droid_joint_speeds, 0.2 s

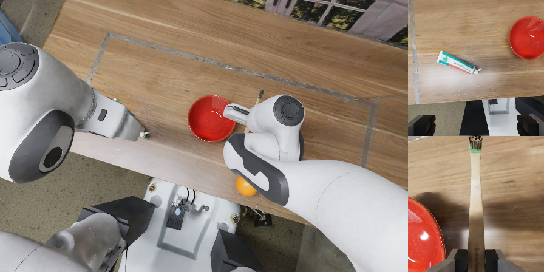R joints -13 25 26 -135 -13 163 69, 505 -95 84, 7 14 -99, -2 -99 -14, 14. L joints -1 -38 0 -158 -1 119 46, 328 246 313, -3 -2 -100, -1 -100 2, 78. Camera 291 -10 865, 16 5 -99, 34 -94 0

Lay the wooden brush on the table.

[0.11, 0.40, -0.25, 0.14, -0.18, 0.18, 0.01, 0.88, 0.00, 0.00, 0.00, 0.00, 0.00, 0.00, 0.00, 0.00]
